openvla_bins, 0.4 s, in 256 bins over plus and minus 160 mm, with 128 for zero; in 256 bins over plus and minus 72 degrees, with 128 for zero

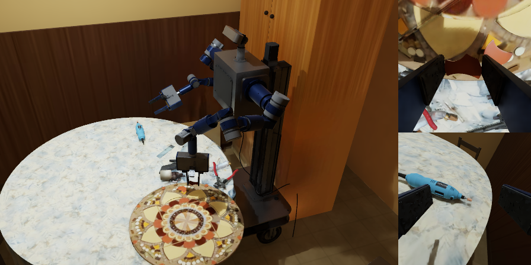R -287 -159 2262, -87 49 -3, -43 -73 53, 86. L -28 248 1783, 1 83 56, -99 -5 10, 46. Camera 1275, 0 -83 -56

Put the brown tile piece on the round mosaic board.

128 128 128 128 128 128 255 138 152 141 128 128 128 2
